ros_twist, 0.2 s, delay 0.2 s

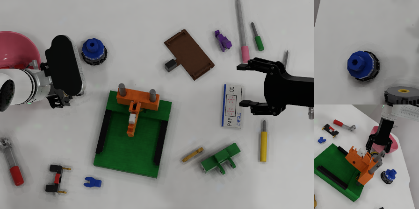R 393 -173 175, 35 77 -53, 80 4 60, 62. L 475 167 42, 34 -19 -92, -94 -16 -31, 57. Camera 102 9 1035, 30 -3 -95, -9 -100 0

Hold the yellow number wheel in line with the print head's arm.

right_twist: {linear: {x: 0.000, y: 0.000, z: 0.000}, angular: {x: 0.00, y: 0.00, z: 0.00}}
right_gripper: {position: 0.062}
left_twist: {linear: {x: 0.008, y: -0.007, z: -0.023}, angular: {x: 0.00, y: 0.00, z: 0.00}}
left_gripper: {position: 0.057}
